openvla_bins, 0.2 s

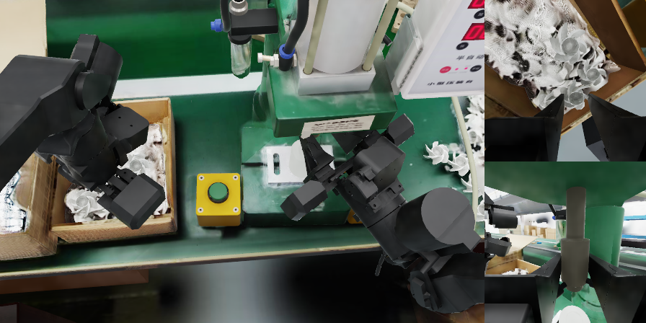R 88 -50 567, -59 -79 19, 80 -53 27, 27. L -191 45 637, -4 48 88, 80 54 -25, 26. Camera 676, 1 -45 -90

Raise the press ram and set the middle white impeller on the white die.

128 124 121 134 125 130 62 128 128 128 128 128 128 47
